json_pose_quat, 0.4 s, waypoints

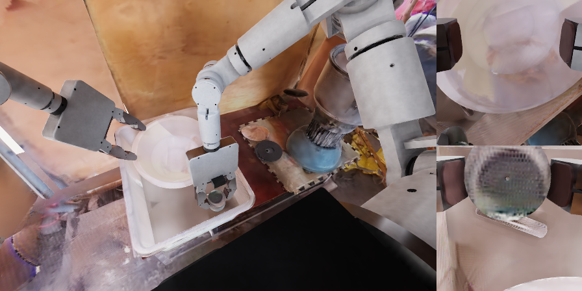R 345 -183 215, -10 1 -100, 10 100 0, 64. L 616 9 383, 25 -39 -88, 64 -61 46, 101. Base. Head -29 48. Camera 54 -29 896, 58 -32 -75, -48 -88 0
{"right": {"position": [0.345, -0.183, 0.215], "rotation": [0.049, -0.048, -0.998, 0.000], "gripper": 0.064}, "left": {"position": [0.616, 0.009, 0.383], "rotation": [0.237, 0.897, 0.370, 0.044], "gripper": 0.101}, "base": [0.000, 0.000, 0.000], "head": [-0.505, 0.838]}

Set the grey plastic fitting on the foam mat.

{"right": {"position": [0.344, -0.182, 0.279], "rotation": [0.050, -0.049, -0.998, -0.002], "gripper": 0.063}, "left": {"rotation": [0.236, 0.897, 0.370, 0.044]}, "head": [-0.503, 0.840]}
